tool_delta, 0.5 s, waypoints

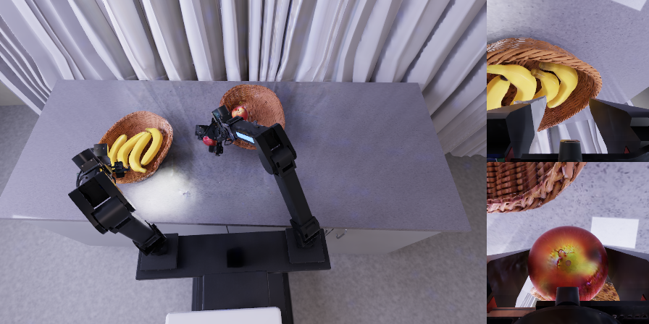R -156 977 636, -50 82 29, -8 29 -95, 72. L -544 924 468, -33 79 52, -94 -24 -24, 55. Camera 1052, -2 88 47, 100 2 0

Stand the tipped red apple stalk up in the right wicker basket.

R495492477501502496459 L500500500500500500501
